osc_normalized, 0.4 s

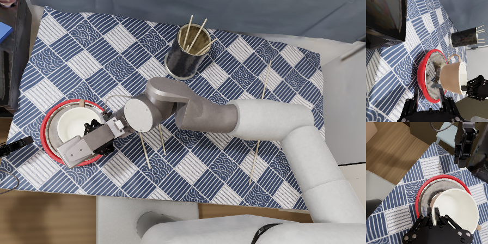R 270 232 126, -13 48 -87, 86 50 15, 6. L 282 388 95, 48 -70 -53, 5 -58 81, 43. Camera 152 181 840, 23 -26 -94, -6 -97 25

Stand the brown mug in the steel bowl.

[0.004, 0.043, -0.190, -0.005, 0.002, -0.003, 1.00, 0.000, 0.000, 0.000, 0.000, 0.000, 0.000, -0.22]
